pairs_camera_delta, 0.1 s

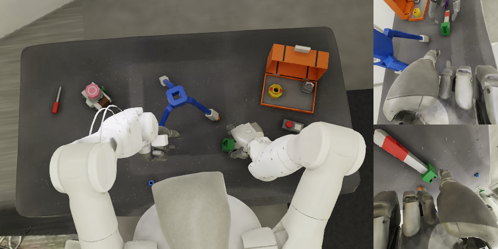R 156 64 1500, -15 27 95, 1 96 -28, 59, tips -55 -63 199, -51 -131 198, -23 -77 97, -4 -81 91, 15 -88 82. L -35 59 1441, 86 9 50, -42 68 60, 35, tips -46 75 198, -44 119 197, -21 75 100, -1 76 94, 18 83 84. Camera 1538, 0 -24 -97

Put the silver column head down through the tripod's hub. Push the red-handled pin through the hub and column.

R: position x=+1 y=+0 z=+0 rotation rx=+0.4 ry=-0.1 rz=-0.4 grip=+2 index index_x=+0 index_y=+0 index_z=+0 | L: position x=-5 y=+1 z=+3 rotation rx=+0.1 ry=-1.0 rz=+4.3 grip=+3 index index_x=+0 index_y=+0 index_z=+0 middle middle_x=+0 middle_y=+0 middle_z=+0 ring ring_x=+0 ring_y=+0 ring_z=+0
